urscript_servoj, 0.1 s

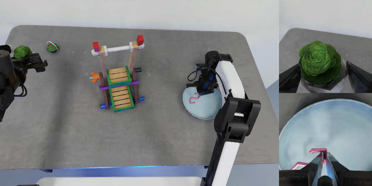R joints -5 129 114 -74 0 -8, 438 -350 50, -4 -1 -100, 4 -100 0, 5. L joints 1 73 71 -23 -5 -8, 416 328 304, 88 12 -45, 17 -98 8, 64. Camera 3 -1 842, 48 -7 -88, -1 -100 8
servoj([-0.0906, 2.2519, 1.9813, -1.2859, -0.0019, -0.1482]) # right
rq_move(241) # right
servoj([0.0256, 1.2826, 1.2448, -0.4000, -0.0842, -0.1316]) # left
rq_move(63) # left

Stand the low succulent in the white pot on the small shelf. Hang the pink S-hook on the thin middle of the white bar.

rq_move(255) # right
servoj([-0.0114, 1.2018, 1.2519, -0.4984, -0.1310, -0.1779]) # left
rq_move(183) # left
